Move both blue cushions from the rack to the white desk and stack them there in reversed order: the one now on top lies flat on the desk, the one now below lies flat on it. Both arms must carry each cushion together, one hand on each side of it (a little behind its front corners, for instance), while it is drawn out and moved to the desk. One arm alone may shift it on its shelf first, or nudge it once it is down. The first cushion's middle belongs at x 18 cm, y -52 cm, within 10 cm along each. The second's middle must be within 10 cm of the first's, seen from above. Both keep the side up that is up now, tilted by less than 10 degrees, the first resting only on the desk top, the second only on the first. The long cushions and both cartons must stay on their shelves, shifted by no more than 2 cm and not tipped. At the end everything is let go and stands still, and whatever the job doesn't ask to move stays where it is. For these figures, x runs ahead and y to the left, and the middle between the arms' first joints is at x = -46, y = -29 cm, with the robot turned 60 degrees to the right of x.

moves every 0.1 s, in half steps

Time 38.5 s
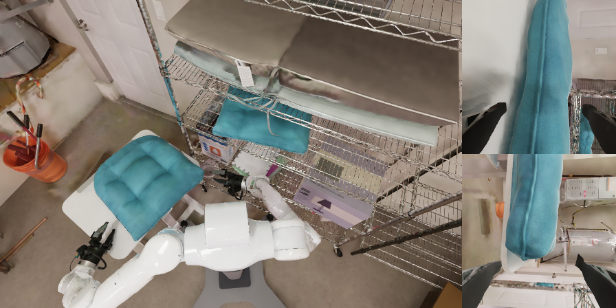C561 R475789378405512529489401506087e579769292 L352789311523518596505402517088e391720234

R547476493496506498500 L509452491511500515500
R565468488494510496500 L516426493519498519500
R581452489494514496500 L532406498523498523500e557480427
R589446486494514496500 L544396503524498530500e575492421
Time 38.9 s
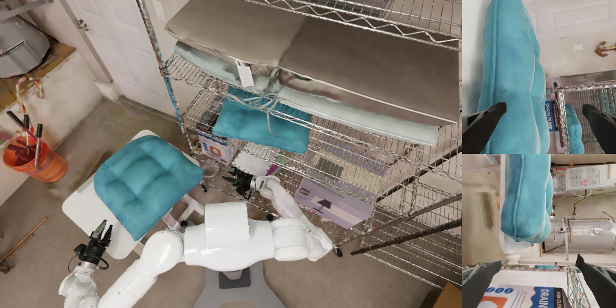C561 R487782378407515535488401510087e587765286 L357774311520506598515401503088e397716226

R593444486494514494500 L561402520524498528500
R591444486494514494500 L580422537521500521500
R591446486494512494500 L595444550513502515500e575530457
R589450486494510494500 L598462558507502510500e580548465
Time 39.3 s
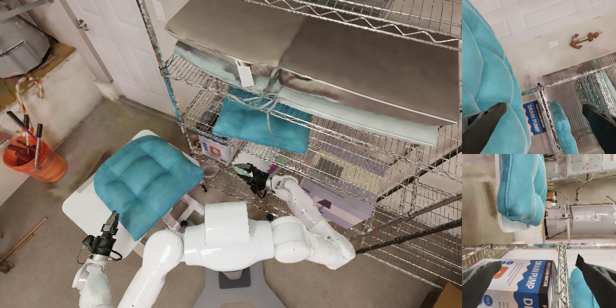C561 R509767376413520544486402516087e603750277 L375755320520491598530406486088e413719214

R579458489494510496500 L598472568507502508500
R569464490496510496500 L598486572506502506500
R563470490496508496500 L597496576502504502500e534550502
R561472490496506496500 L597502580498506500500e527558510
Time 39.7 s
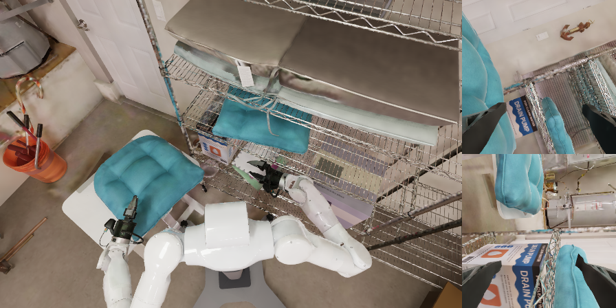C561 R522760375416522549486403519087e609740270 L394751333522487597532407480088e422727212

R569470492496508496500 L591502584498508500500
R577466493496510496500 L589508584496508500500
R587462492496512496500 L589510588492510497500
R597458492496514496500 L586510590490514497500
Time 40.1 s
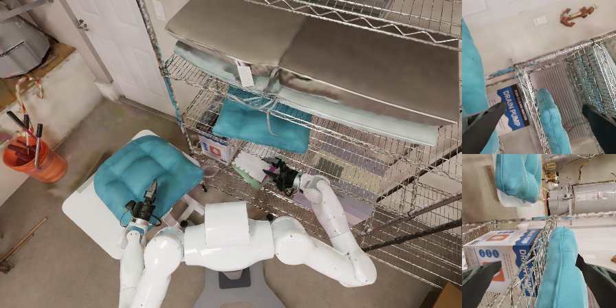C561 R538751374420525554485404522087e608736261 L414750351527487595528406479088e420737217

R602458497496514496500 L582510593490516499500
R604462499498514496500 L580510595488516499500e451554577
R608468503500514498500 L578508597484518497500e448552591
R608472505498514498500 L574506599482520497500
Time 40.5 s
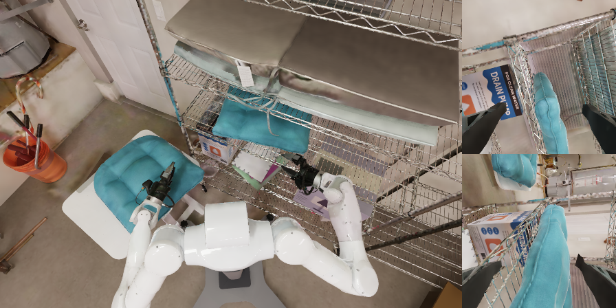C561 R562741374426526562486404524087e607734254 L434748374541493591520403483088e408748237

R611478513498516496500 L568508599478524501500
R611480517500516496500 L564508600476524502500
R608490529502516498500 L552506594478524505500
R606498541502516498500 L547506587478524505500
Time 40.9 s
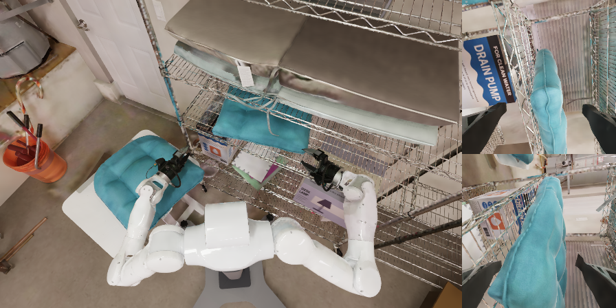C561 R585737378434526571487404524087e609732256 L450746393559504581516401494088e397752264

R596504560504514496500 L535506582478520505500
R585512574506512496500 L533504578478520505500e498496622
R571524583506510498500 L527506576478520505500
R561532586504510498500e526472570 L525504576478520505500
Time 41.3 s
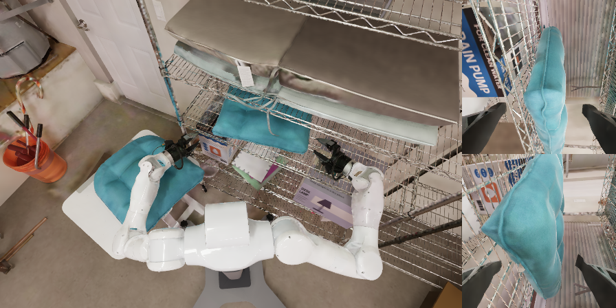C561 R601739394441523577488403520087e613730268 L460743408573515567516401504088e397751289

R544530569502506498500e522464560 L516508565480516505500
R533528552500504496500 L509510555482512505500
R520520533 L500518538486506505500
R513512521 L494516526492502505500
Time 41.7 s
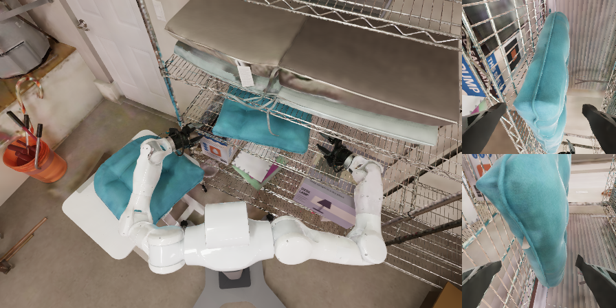C561 R607743404443523579487403519087e616725277 L465741417579520557517402511088e400748304

R505508510 L489522513494498504500
R502504502 L485522509494496504500
L484524505494496504500
L484522505496496504500
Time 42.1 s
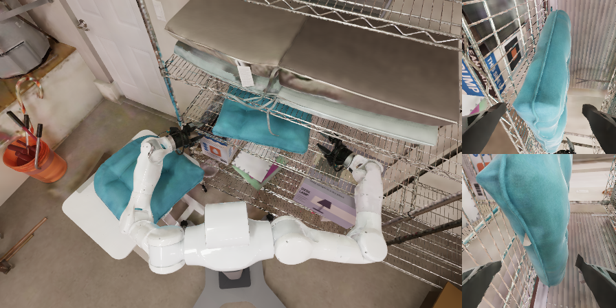C561 R607743405443523579487403519087e616724278 L465741417580521557517402511088e400747306

L484522505496496504500
L484522505496496504500
L484522505496496504500
L484522505496496504500
L484522505496496506500
L484522505496496506500
L490516503
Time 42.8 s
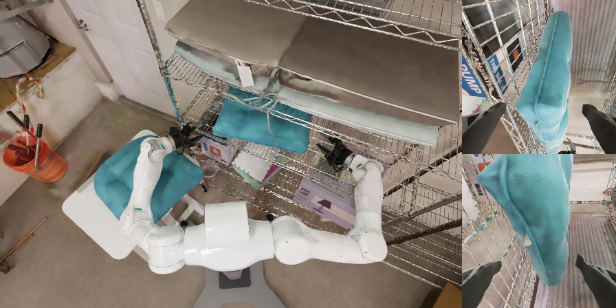C561 R607744404443524579486403519087e616724278 L465741418579522557518402512088e400747306

L490516503
L490514503
L490514503
L490514503
L490514503
L490514503
L492512501
L496508502
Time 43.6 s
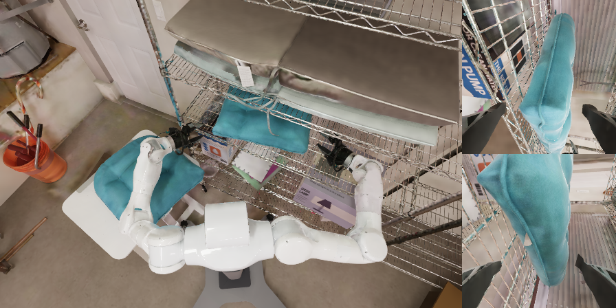C561 R607744405443524579486403519087e616724278 L464743418578523557519403513088e400747306

L496504502
hold
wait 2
R489504511500496500500 L511504509
R477506521500492500500 L523508516
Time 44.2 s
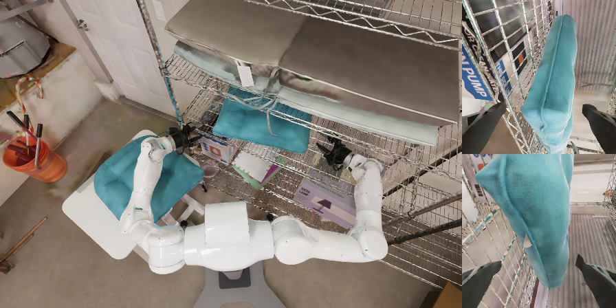C561 R606744406442524578486403519087e617721281 L465744419578524558520403513088e401747307

R462510532500486500500 L545510523
R453514539500482500500 L556512530
R455518539498488498500 L561510524
R464522536 L557510520
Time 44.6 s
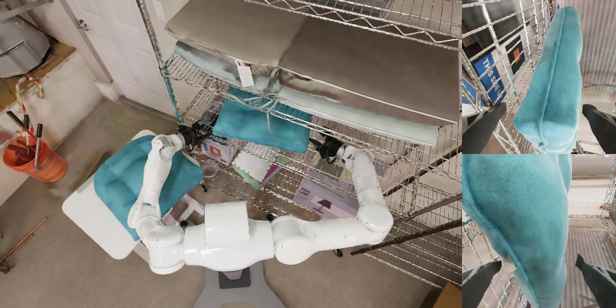C561 R596744415435522572484402516087e618704295 L475746424578524558520403514088e408749312

R464528524 L547506513
R469524516 L540504509
R479514511 L524502506
R486508507 L516500503
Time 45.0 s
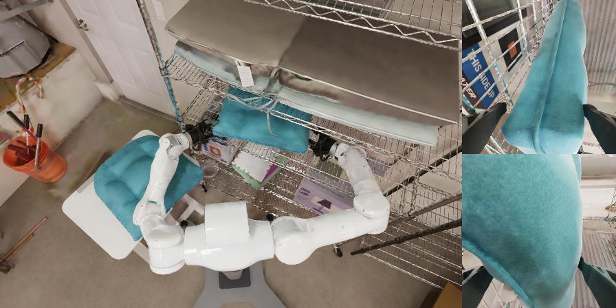C561 R591747418434524572484403517087e616698301 L482747426578524558520403514088e411750315

R494504504502500504500 L508496505500500494500
R496498502503500508500 L504492502503500492500
R498494502503500510500 L506486502503500488500
R494486504505500514500 L510482503503500484500
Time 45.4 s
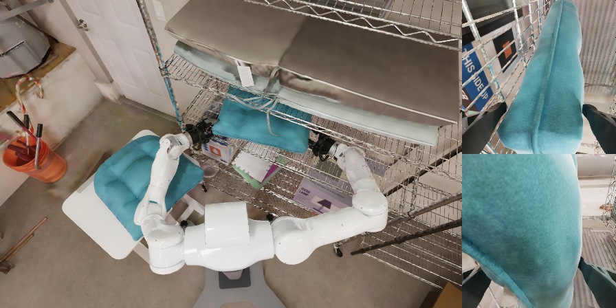C561 R591746419434520572487402515087e615698303 L483746427579520558515402513088e412751315

R490486503505500512500 L518484499503500488500
R484492501502500506500 L526490498503502492500
R484494501 L526490496502502494500
R486492501 L520494495
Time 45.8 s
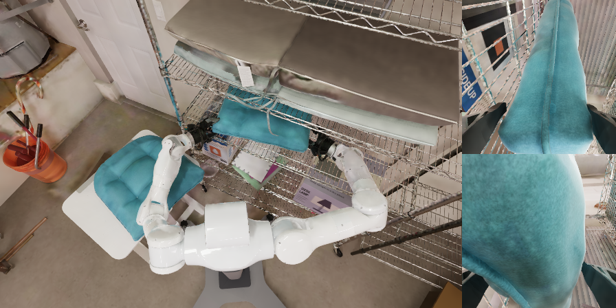C561 R589745419433516573492401514088e615698303 L485745427579515559509401512088e414752315

R490492501 L514494495
R490492499 L514494493
R492492499502498504460 L512494493502504498460
R492492499502498504460 L512494493502504498460
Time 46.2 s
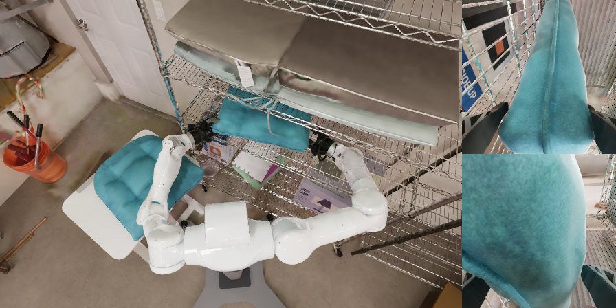C561 R589746419434516573492401514082e615698303 L485745427579515559509401512083e415753315

R492490499502498504460 L512494495502502498460
R490490501502498504460 L512492495502502498460
R490490501502498504460 L512492495502502498460
R490490499502498504460 L512492495502504498460
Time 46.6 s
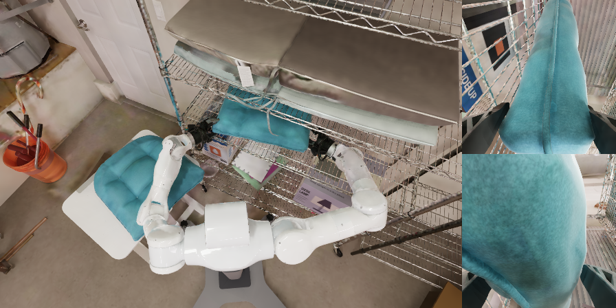C561 R589746419434516573492401514080e615698303 L485745427579515560509401512081e415753314

R492490499 L512492495
R492492499 L512492495
R492486495504500504490 L513488489
R493480492506500502490 L511482485504502498490
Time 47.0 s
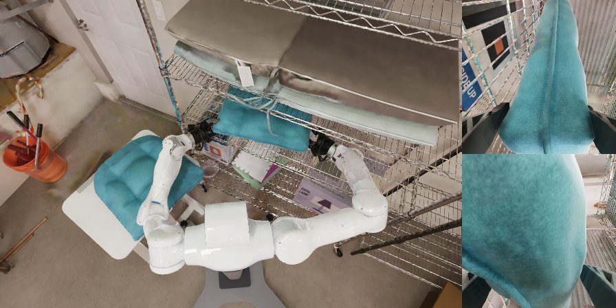C561 R590746419434516573492401514080e616699302 L486745427579515559510401511081e415753315

R491468489510498503490 L509472483510502499490
R491460489514498503490 L507464482512502497490
R491460491514498503490 L505464484512502497490
R490462493512498503490e505512480 L505466486510502497490
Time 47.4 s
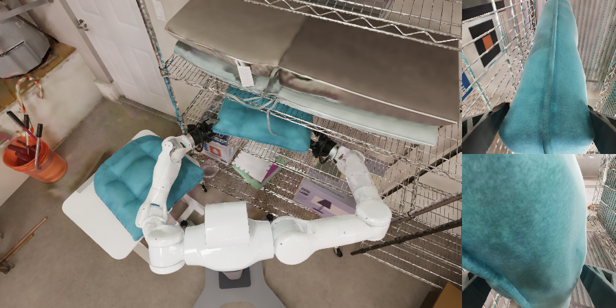C561 R590741416434511574492401507080e617703296 L486740424579510560509401505081e413753312

R490470497508498503490 L507474490508502499490
R492482499 L506486494
R492486501 L506492494
R492486501 L506492494
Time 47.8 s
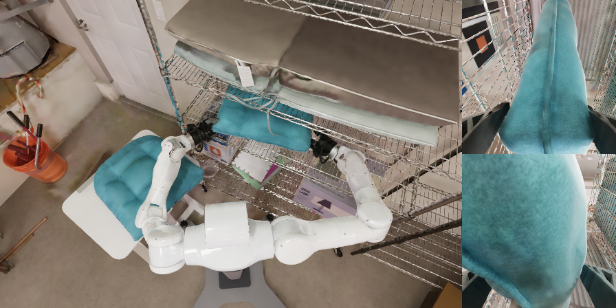C561 R590740416434510574492401506080e618703295 L486739424579509560509400503080e413753312

R492486501 L506492494
R492486501 L506492494
R492486501 L506492494
R492488499 L506494494
R492488499 L506494494
R492488499 L506494496
R492490499 L506494496
R492490499 L506494496
R492490499 L506494496
R492490499 L506494496
R492490499 L506494496
R492490499 L506494496
R492490499 L506494496
R490484497 L505490492
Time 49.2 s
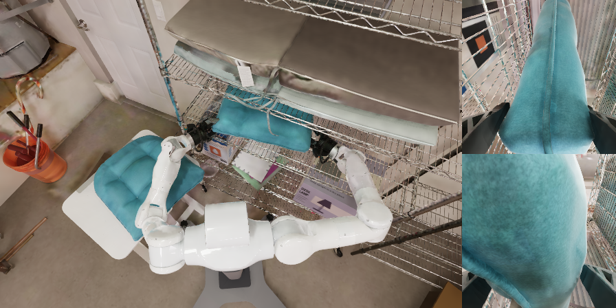C561 R590739416434510574492401506080e618704294 L486738424579509560509400503080e413754312

R488480495506498502490 L503484488
R483470487510496503490 L498474476506500498490
R479464481510494503490 L492470467510498499490
R463468460514494501490 L476476438514498497490
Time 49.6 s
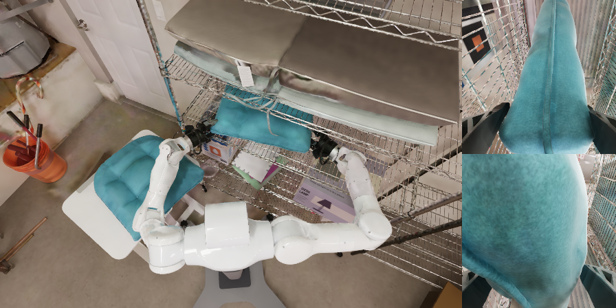C561 R587736412433507574491400502080e618714287 L483735419579506562509400499080e410754306

R448474439518492501490 L461484415516496497490
R441488420516492501490 L456504397514496497490
R440498408514492501490 L455514391512498497490
R440512404510494501490 L459528391508498497490
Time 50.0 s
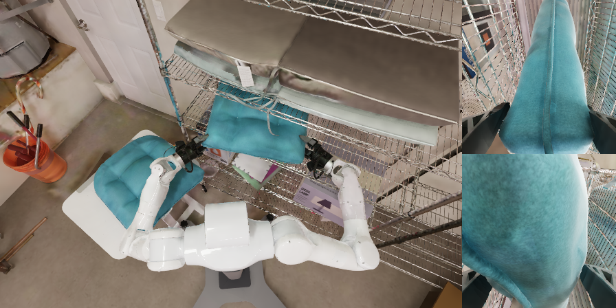C561 R578737396430501572490401492080e612734271 L473737399576499565507401490080e401756284

R442510406508494501490e468528412 L461528395506498496490e484496375
R446512410506494500490e469510418 L462526399506500496490e494490381
R447514414506494500490 L464526406504500498490
R449516419504494500490 L468526410504498498490
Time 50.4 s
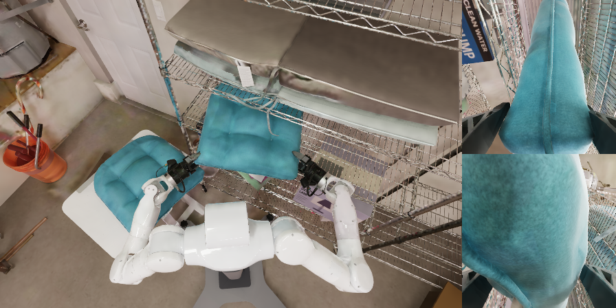C561 R569741379429500570488402488079e605738254 L464744379575495566505401486080e399753259

R449516423504492502490e470490434 L468526410
R447518424504492502490e478476438 L466524408502496500490
R447518422502492502490 L466522406500496500490
R443516422500490502490 L464522400500494500490
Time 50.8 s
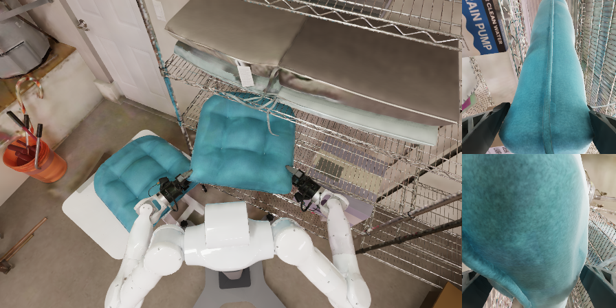C561 R560746364426499568488402486079e598736242 L456749360572493569505401485080e404746237

R439514422500488502490e479464451 L461520393500492500490
R435514424500486504490e491452457 L457514391498492500490e543416397
R433512426498484504490 L455512391498490500490e540400410
R426508433498484504490 L451508391498488502490
